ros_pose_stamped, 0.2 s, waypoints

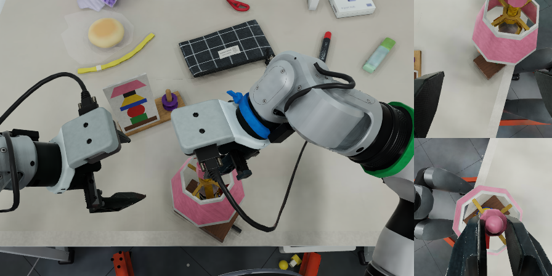R 234 9 258, -12 54 -84, 98 18 -2, 21. L 249 111 253, 13 -70 -70, -98 -18 0, 82. Camera 76 32 671, 43 -7 -90, -15 -99 0
right_pose: {position: {x: 0.2339, y: 0.0088, z: 0.2578}, orientation: {x: -0.616, y: -0.734, z: -0.176, w: 0.227}}
right_gripper: {position: 0.0209}
left_pose: {position: {x: 0.2492, y: 0.1114, z: 0.2531}, orientation: {x: 0.709, y: -0.590, z: 0.298, w: 0.245}}
left_gripper: {position: 0.0822}

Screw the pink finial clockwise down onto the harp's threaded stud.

right_pose: {position: {x: 0.2322, y: 0.0077, z: 0.2480}, orientation: {x: -0.618, y: -0.732, z: -0.168, w: 0.235}}
right_gripper: {position: 0.0000}
left_pose: {position: {x: 0.2491, y: 0.1114, z: 0.2530}, orientation: {x: 0.711, y: -0.589, z: 0.299, w: 0.243}}
left_gripper: {position: 0.0828}
